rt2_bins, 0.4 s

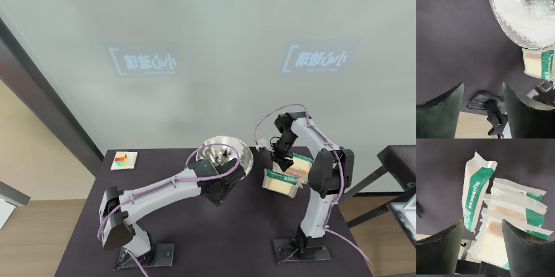R 323 -289 145, -20 18 -96, 97 -14 -22, 56. L 169 -4 199, 39 -12 -91, 67 -65 37, 58. Camera -127 66 863, 66 -2 -75, -3 -100 0

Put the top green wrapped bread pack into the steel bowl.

0 120 130 125 126 131 124 78 122 132 126 129 125 123 72
